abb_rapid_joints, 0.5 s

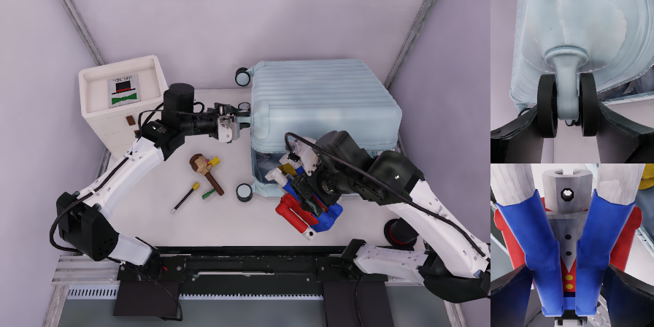R joints 50 60 85 -81 -1 -1, 120 -159 297, 36 44 -82, 78 -63 0, 67. L joints -28 83 75 -17 40 64, 343 25 322, 32 -90 -30, -70 0 -72, 44. Camera -198 -24 971, 52 4 -85, 1 -100 -4
T_ROB_R: MoveAbsJ [49.7,59.7,84.5,-80.6,-0.8,-0.5], vmax, fine, tool0;
T_ROB_R: g_MoveTo 66.9;
T_ROB_L: MoveAbsJ [-28.3,83.0,75.5,-16.5,39.7,64.3], vmax, fine, tool0;
T_ROB_L: g_MoveTo 43.9;

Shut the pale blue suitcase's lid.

T_ROB_R: g_MoveTo 26.6;
T_ROB_L: MoveAbsJ [-27.6,86.4,68.7,-23.4,49.8,44.7], vmax, fine, tool0;
T_ROB_L: g_MoveTo 0.0;
